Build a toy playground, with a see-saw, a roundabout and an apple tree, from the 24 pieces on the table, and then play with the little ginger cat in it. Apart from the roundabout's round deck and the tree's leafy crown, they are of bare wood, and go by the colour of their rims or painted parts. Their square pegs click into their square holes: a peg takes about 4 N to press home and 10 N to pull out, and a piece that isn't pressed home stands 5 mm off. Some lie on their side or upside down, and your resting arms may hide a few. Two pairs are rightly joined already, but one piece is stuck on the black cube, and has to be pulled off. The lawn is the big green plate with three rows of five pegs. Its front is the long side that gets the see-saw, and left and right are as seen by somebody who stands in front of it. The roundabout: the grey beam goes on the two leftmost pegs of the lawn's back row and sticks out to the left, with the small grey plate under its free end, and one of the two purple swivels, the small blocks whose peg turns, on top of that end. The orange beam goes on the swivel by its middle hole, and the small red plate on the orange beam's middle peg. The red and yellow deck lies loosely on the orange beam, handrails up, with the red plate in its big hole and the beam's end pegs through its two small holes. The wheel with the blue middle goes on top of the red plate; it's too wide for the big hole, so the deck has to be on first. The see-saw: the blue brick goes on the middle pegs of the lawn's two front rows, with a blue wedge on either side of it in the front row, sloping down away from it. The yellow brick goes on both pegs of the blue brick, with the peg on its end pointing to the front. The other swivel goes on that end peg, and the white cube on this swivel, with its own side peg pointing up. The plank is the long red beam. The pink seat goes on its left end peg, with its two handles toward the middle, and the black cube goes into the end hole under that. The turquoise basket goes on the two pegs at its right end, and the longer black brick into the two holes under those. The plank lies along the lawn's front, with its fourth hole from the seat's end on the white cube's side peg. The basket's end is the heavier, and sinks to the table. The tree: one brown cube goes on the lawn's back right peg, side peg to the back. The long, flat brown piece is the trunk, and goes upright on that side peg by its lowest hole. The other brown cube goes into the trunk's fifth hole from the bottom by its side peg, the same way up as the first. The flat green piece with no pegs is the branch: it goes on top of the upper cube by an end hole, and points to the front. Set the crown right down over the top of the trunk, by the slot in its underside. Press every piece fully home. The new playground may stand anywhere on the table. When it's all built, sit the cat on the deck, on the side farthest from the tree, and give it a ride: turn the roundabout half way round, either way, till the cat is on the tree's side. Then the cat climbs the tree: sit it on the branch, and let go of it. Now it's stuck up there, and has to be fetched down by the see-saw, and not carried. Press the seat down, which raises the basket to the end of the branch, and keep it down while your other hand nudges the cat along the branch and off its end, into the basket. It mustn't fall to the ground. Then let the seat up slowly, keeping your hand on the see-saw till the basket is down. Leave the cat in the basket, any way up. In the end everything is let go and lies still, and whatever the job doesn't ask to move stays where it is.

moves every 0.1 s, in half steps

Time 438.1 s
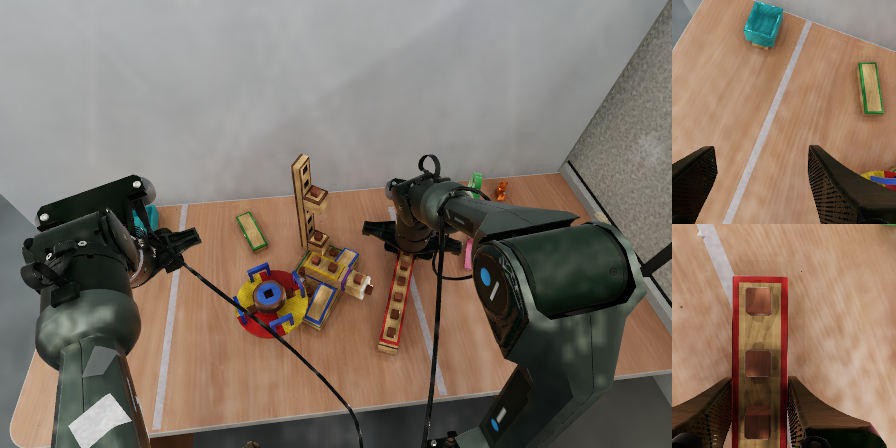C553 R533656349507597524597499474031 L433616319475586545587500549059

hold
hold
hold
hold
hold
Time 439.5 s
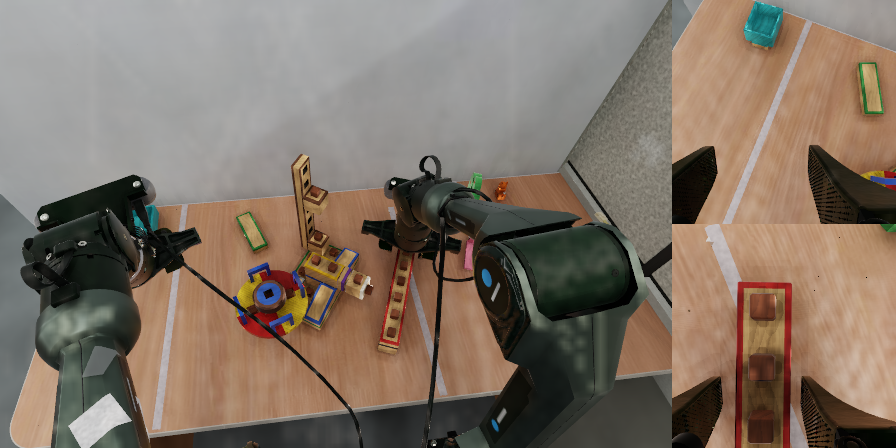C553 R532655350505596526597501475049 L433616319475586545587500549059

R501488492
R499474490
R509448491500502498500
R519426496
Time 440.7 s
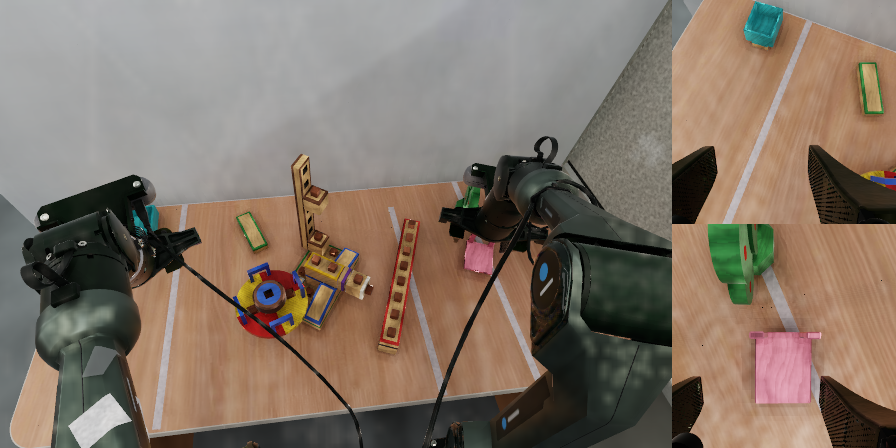C553 R565648349507597524596500473074 L433616319475586545587500549059

R531546507
R517540510
R507528511
R503518510
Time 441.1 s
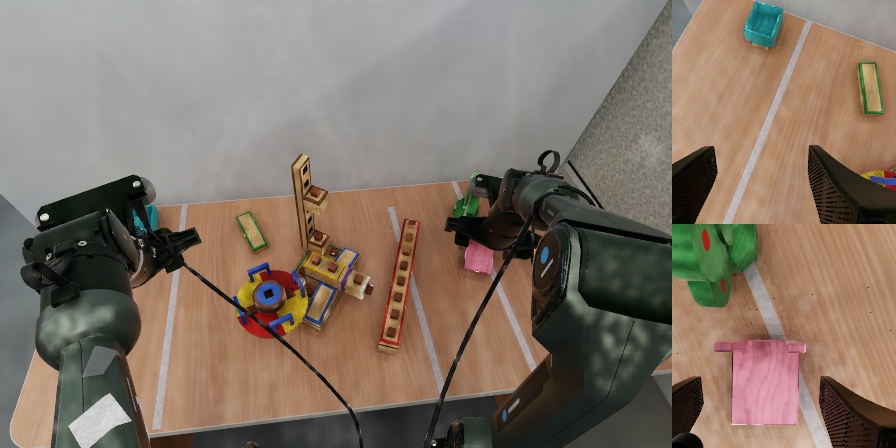C553 R568654349506597524597500474074 L433616319475586545587500549059

R501510506
R502504504
R502502504
R502502504
hold
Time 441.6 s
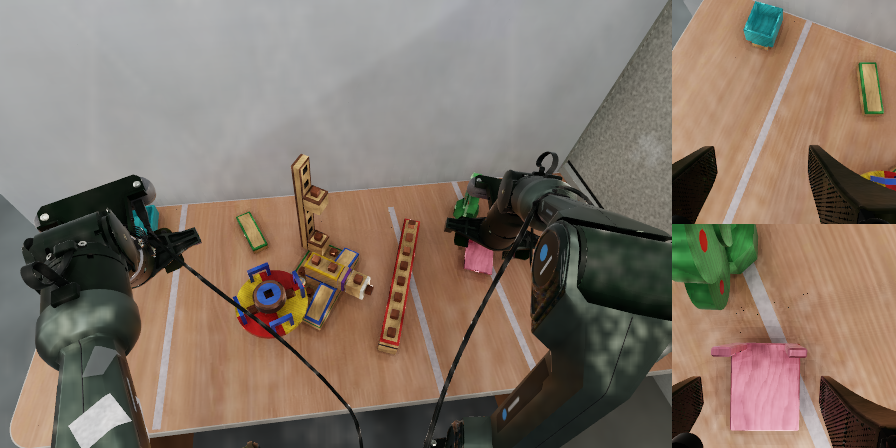C553 R568654350506597525597500474074 L433616319475586545587500549059

hold
hold
hold
hold
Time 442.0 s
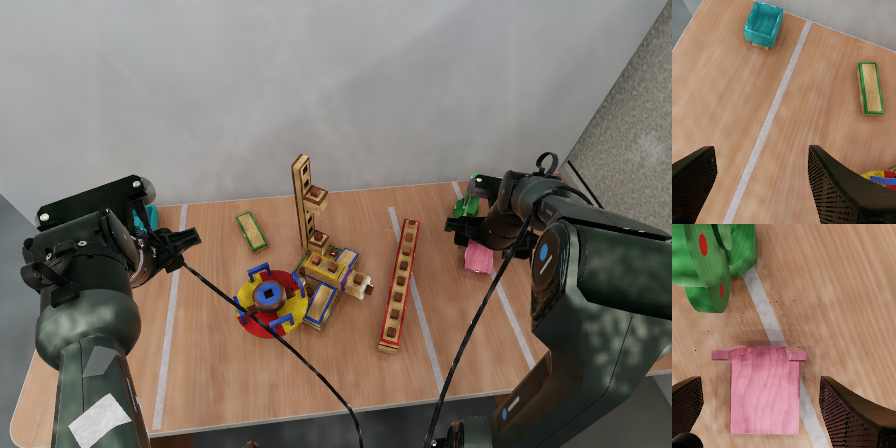C553 R568654350507596526597500474074 L433616319475586545587500549059

R502508500
R504516502498500498500
R503528506
R503536508
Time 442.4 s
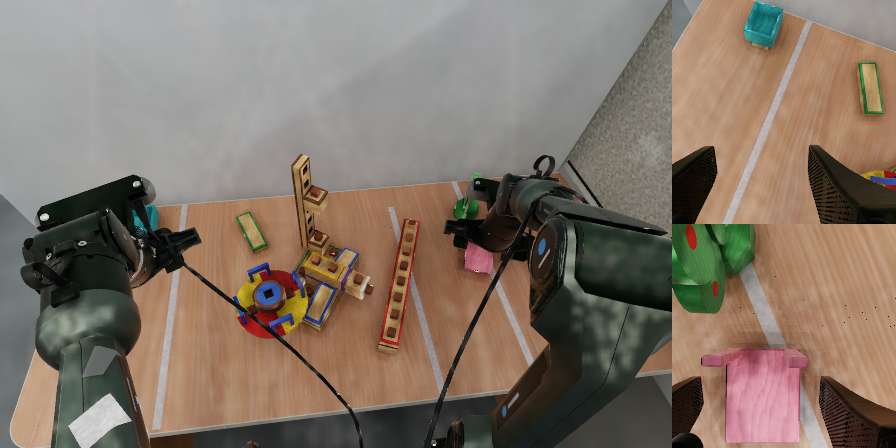C553 R569658351507597525597500474074 L433616319475586545587500549059

R503534510
R503530510
R501520508
R501512506
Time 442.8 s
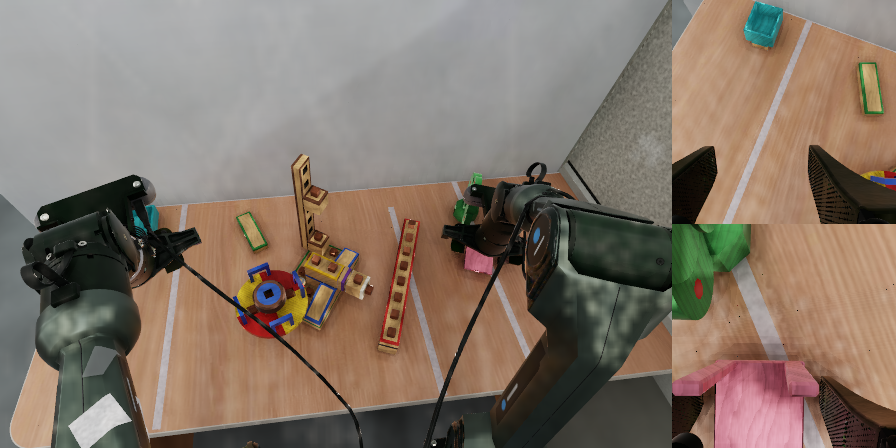C553 R569662352507597525597500474074 L433616319475586545587500549059

R500504502500500498460
R500502502500500498460
R500500500500500498460
R500500500500500500460
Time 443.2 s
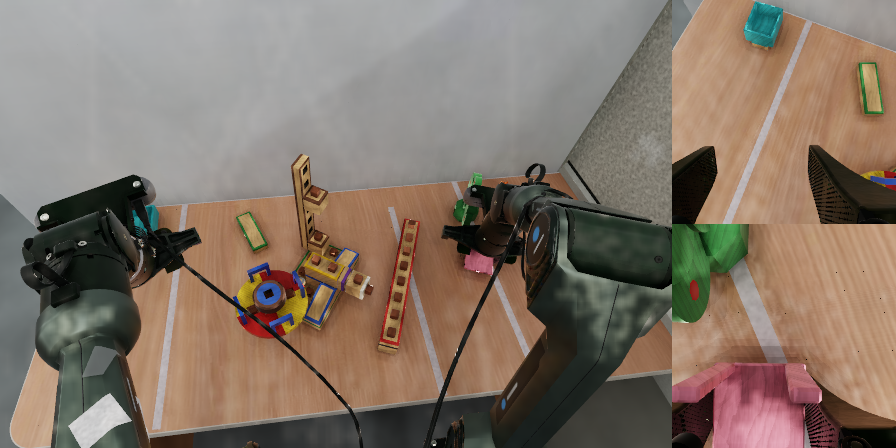C553 R569663352507597525597500474051 L433616319475586545587500549059

R498500500500500500460
R498500500500500500460
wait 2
R500486500
R500472498
R487450491
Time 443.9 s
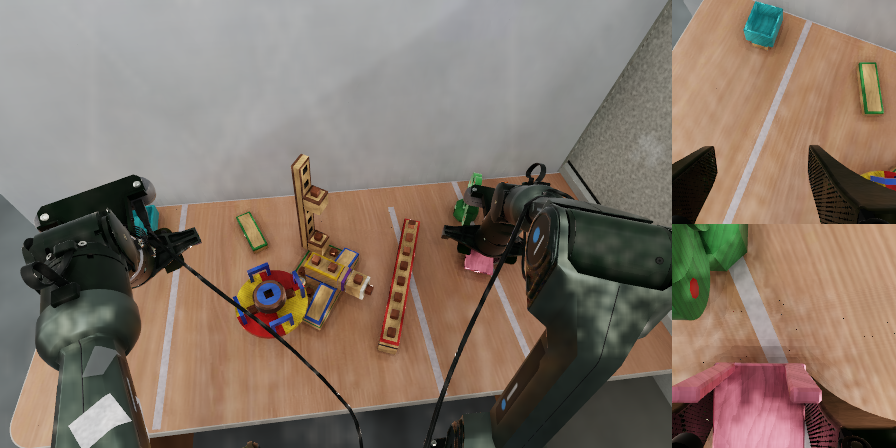C553 R569662351507597524596500473051 L433616319475586545587500549059

R473430485
R441420465500500502490
R415422446
R404432421496498504490
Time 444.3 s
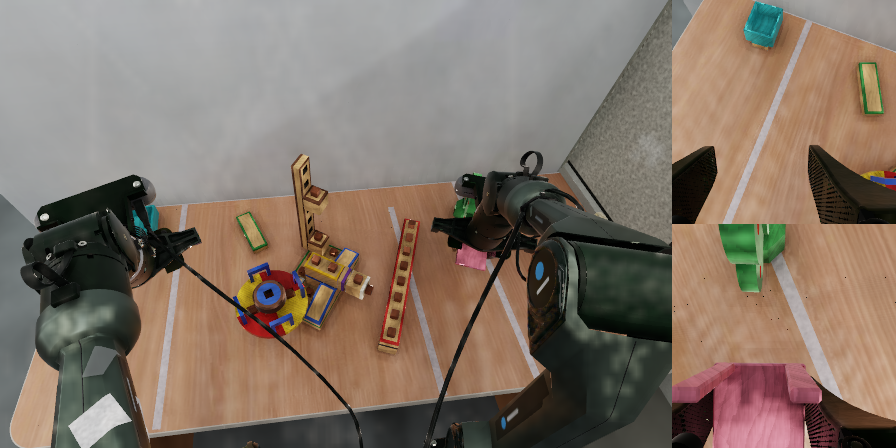C553 R559650346506597525597500474051 L433616319475586545587500549059

R404438407494498503490
R413448394
R420454385
R422468381
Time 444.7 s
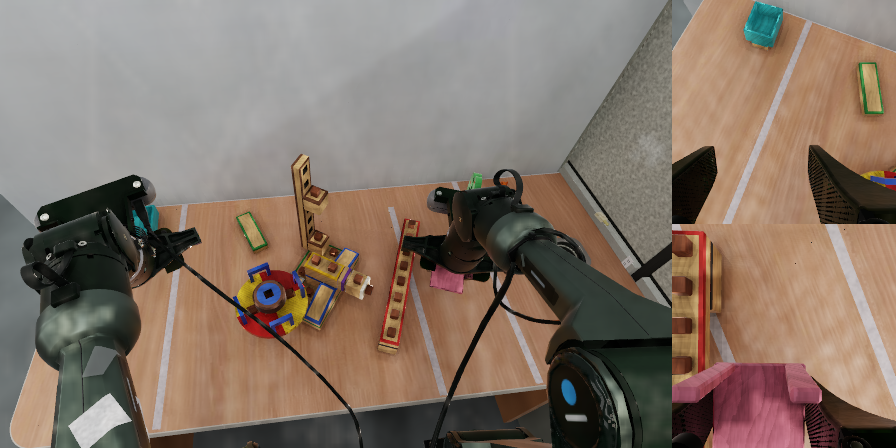C553 R544642329505597524597501476051 L433616319475586545587500549059

R420478383496504498490
R418496403498506498490
R420510423500506498490
R431522446504506498490
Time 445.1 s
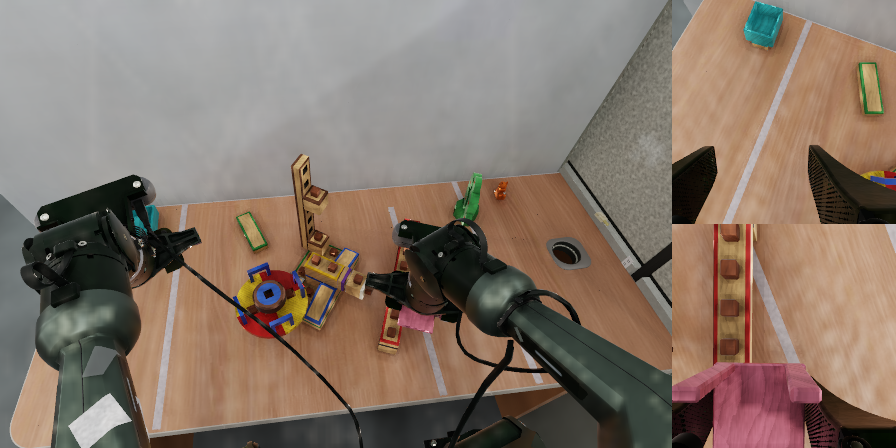C553 R531641315506597523597500475051 L433616319475586545587500549059

R444526462504504498490
R460524478
R471524489
R483520494
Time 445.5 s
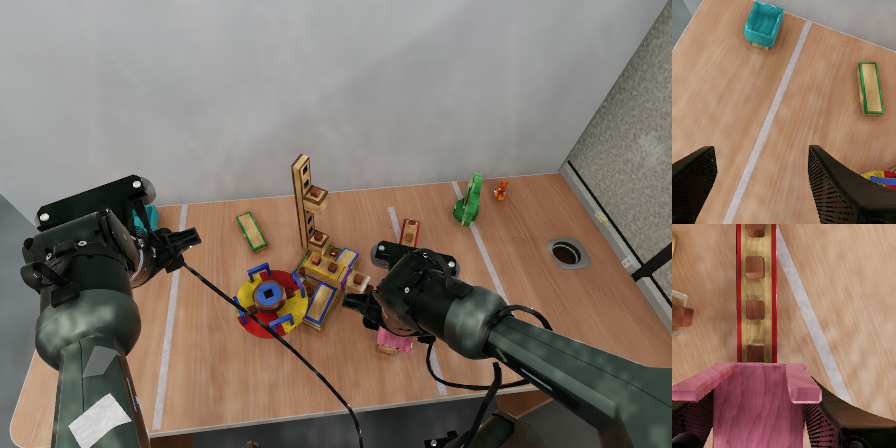C553 R523646310507597525596500474051 L433616319475586545587500549059

R490514497
R496508498
hold
hold
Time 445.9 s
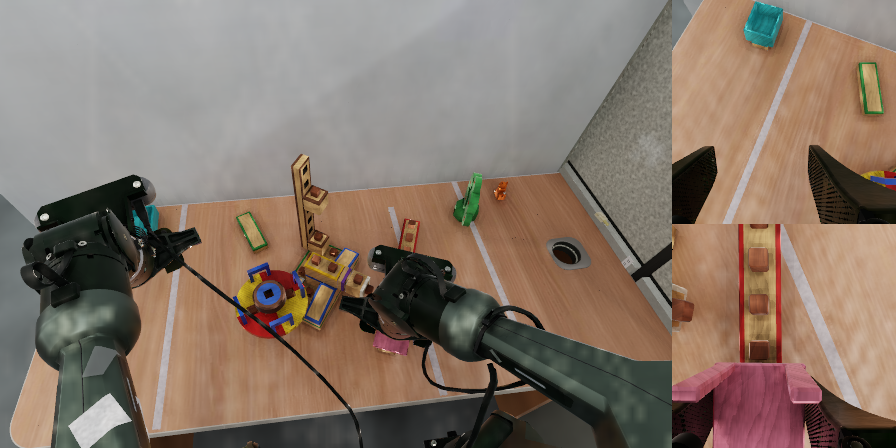C553 R522647309507597525596500473051 L433616319475586545587500549059

hold
hold
R498502498
R495502493500496500490
R495502493
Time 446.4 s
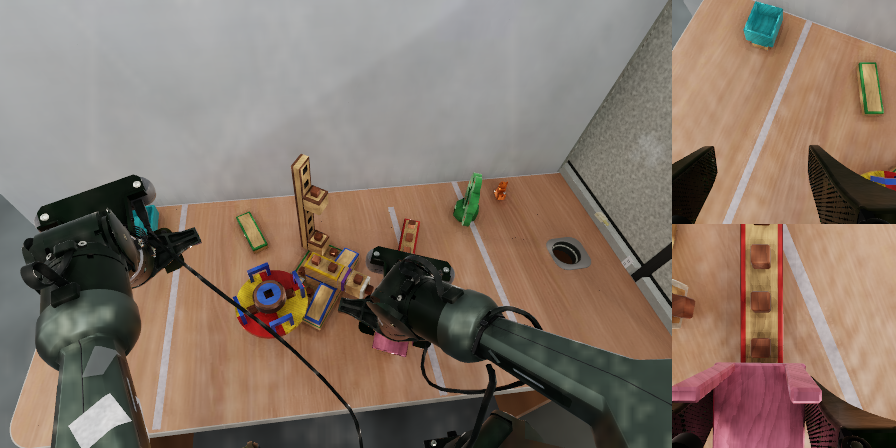C553 R522648309507597525597500474051 L433616319475586545587500549059

R496502496
R498502498
hold
hold
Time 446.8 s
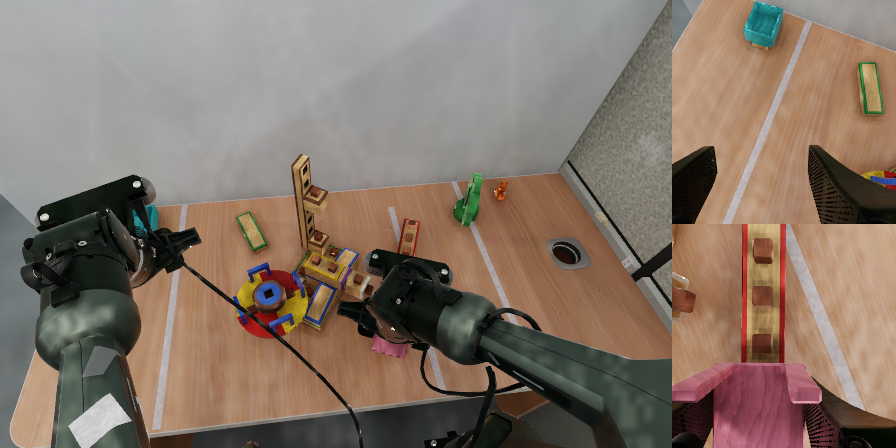C553 R522648308507597525597500475051 L433616319475586545587500549059

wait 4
R500502500
hold
R500502500
R500504498
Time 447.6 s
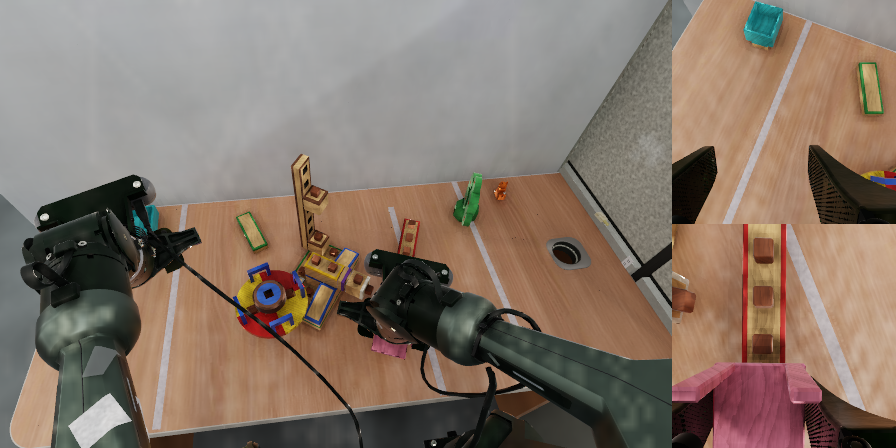C553 R522648308506597525597500475051 L433616319475586545587500549059

R500506498
R502508496498502498490
R503510494
R502508496
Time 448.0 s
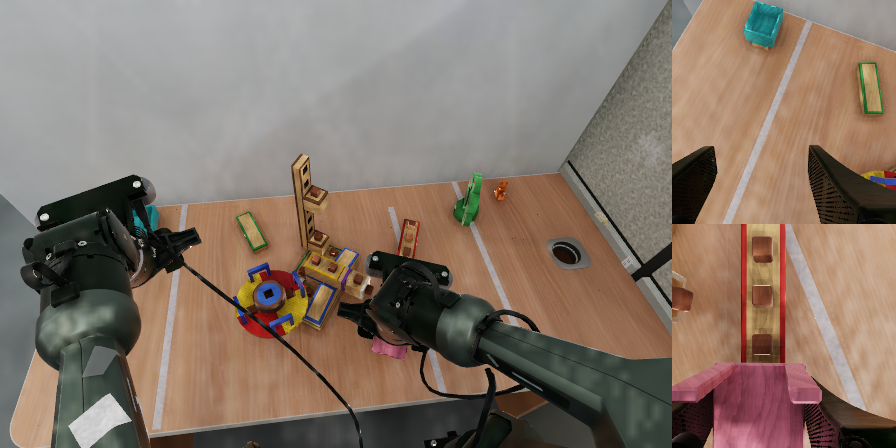C553 R522649308507597525597500475051 L433616319475586545587500549059

R502506496
R502504498
R502504498
R502504498
R500504498
hold
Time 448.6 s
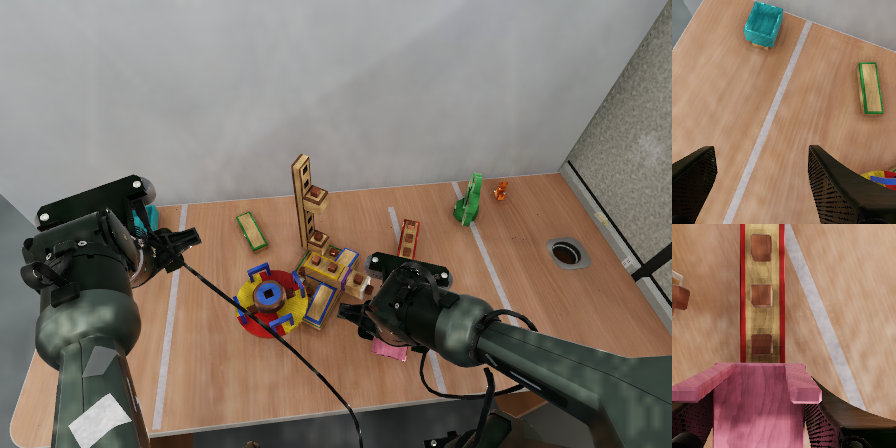C553 R522650308507597525597499474051 L433616319475586545587500549059

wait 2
R502508496496500500490
R502514496
R503520494
R503524492496500498490
R503520492
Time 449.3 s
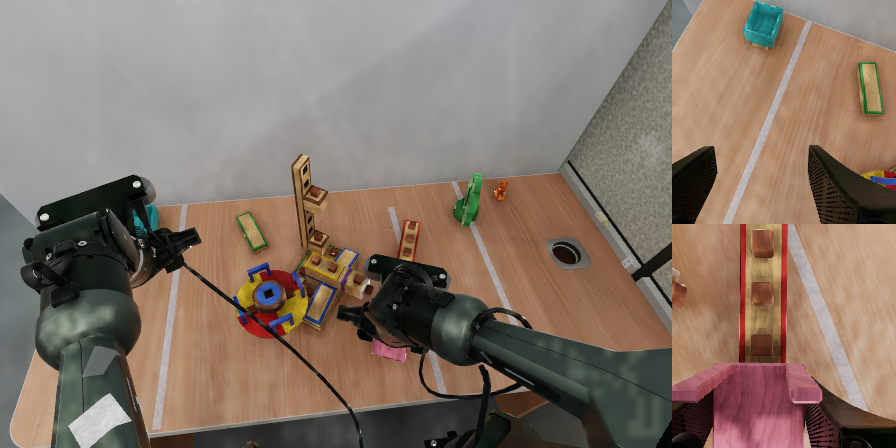C553 R522651308507597525597499475051 L433616319475586545587500549059

R503514492
R503512494
R502512498
R500504500500500500490
R498496502502498502490
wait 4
R500502500500500500520 L493500513498502500500
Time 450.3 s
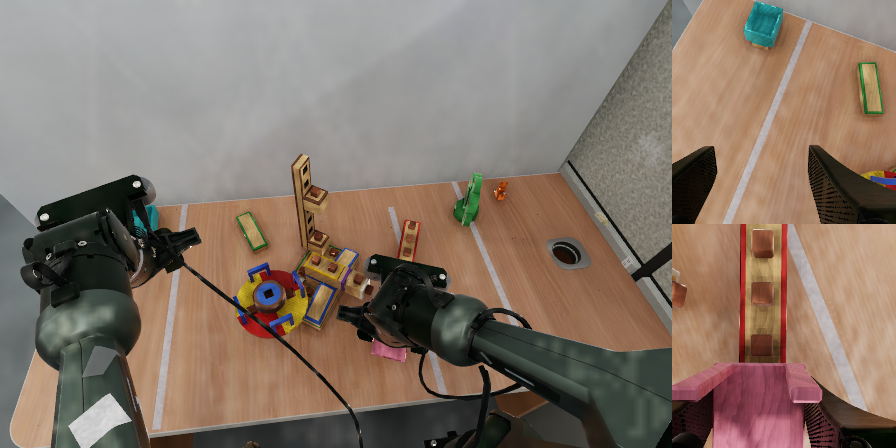C553 R522651308508597525597499475052 L433616319475586545587500549059

R500502500500500500520 L485498525496504500500
R498486496502500502516 L471502547490508499506
R495468493503500506500 L461506560486510498506
R493436487507500511500 L445520581480514496508
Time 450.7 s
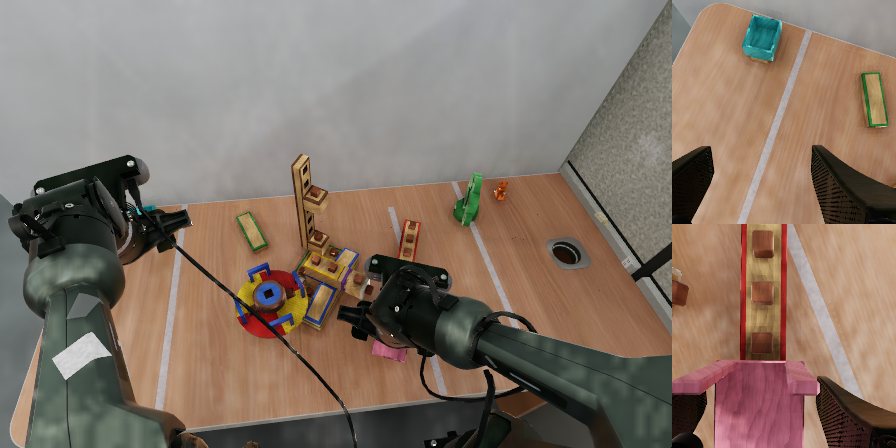C553 R522649307506596526597501475069 L428615327476587542589503545064

R490412481508500515500 L435532596479518494506
R504384486514504518500 L429552601477522491509
R519366492516510520500 L429564599477522491507
R565384515519518514491 L432580591479522490500
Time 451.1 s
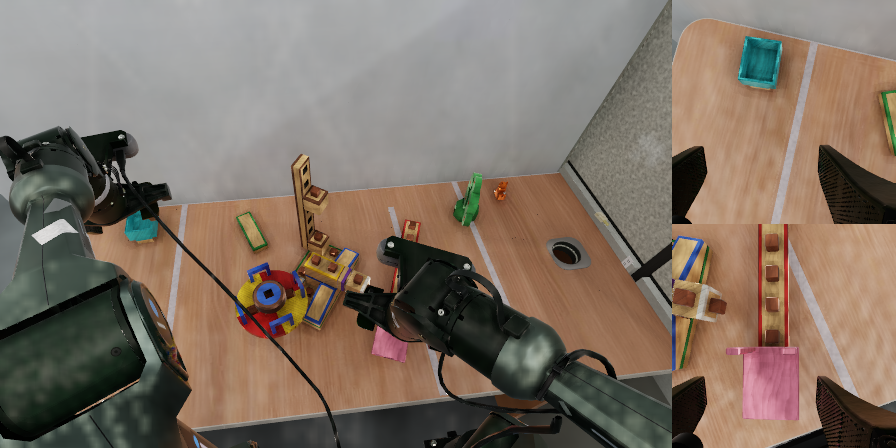C553 R523632306498594533595511472067 L415624344483593534594504534072

R605408538521528508491 L434590585481522490500
R632432545520530498495 L444592568483520490500
R640438545521530492500 L454592555485518490500
R644446542520526486500 L468580539489514491500
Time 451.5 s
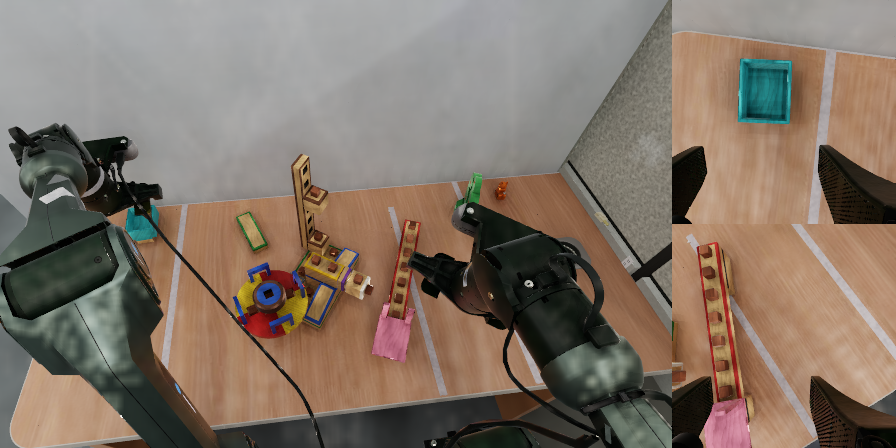C553 R542624312505592539589514457061 L406637356490596528597503524072

R646450544518526484500 L477570530491510493500
R650458543516524482500 L488554519495506493500
R652464541512524479500 L497542512496504496500
R644474526506520481500 L501528506
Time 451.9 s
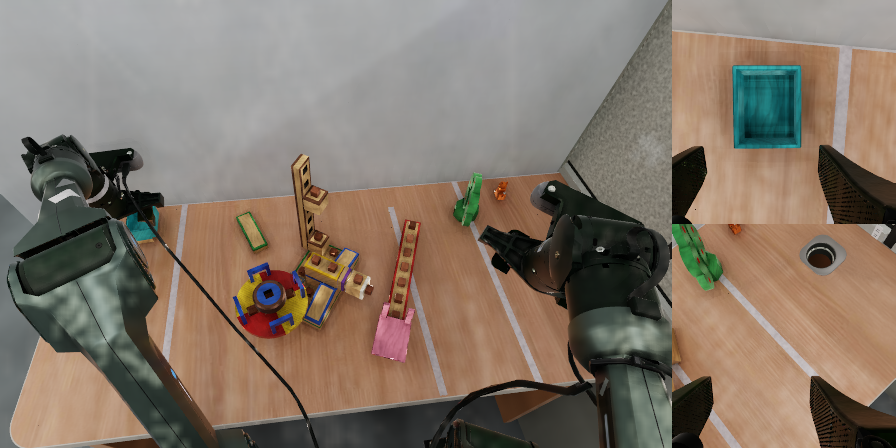C553 R570618318522588542581507442061 L403648359494597524598501520072

R633478513504518482500 L501518506
R610482502504514484500 L499510506
R593480498504512486500 L502506504
R571480498505508489500 L502504504
